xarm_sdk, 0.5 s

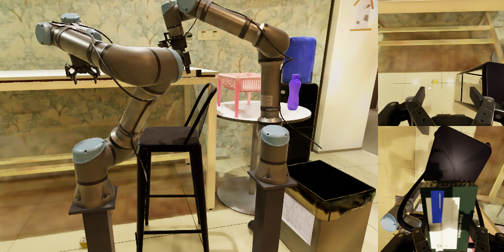R 309 -49 1087, 4 -23 -97, 98 18 0, 71. L 376 438 1040, 48 -2 -88, -1 -100 1, 87. Camera -903 191 1160, 94 -20 -28, -21 -98 -1
right.set_servo_cartesian([308.9, -48.9, 1086.7, -179.8, 13.4, 100.6])
right.set_gripper_position(693)
left.set_servo_cartesian([376.3, 438.1, 1039.9, 179.2, -28.8, -0.3])
left.set_gripper_position(848)

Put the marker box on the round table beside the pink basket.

right.set_servo_cartesian([308.3, -199.5, 1111.3, -180.0, 13.0, 109.3])
right.set_gripper_position(297)
